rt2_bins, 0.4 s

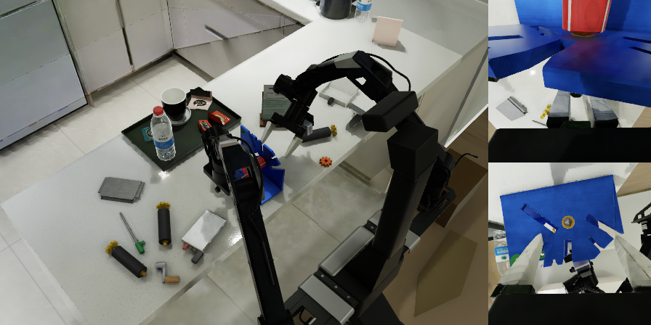R 405 -83 109, -7 74 -67, -99 5 16, 98. L 426 123 75, 22 -10 -97, -98 -3 -21, 18. Camera -235 649 1148, 48 -45 -75, -69 -73 0

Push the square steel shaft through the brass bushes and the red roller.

0 128 128 128 128 128 128 0 128 129 128 130 127 128 176
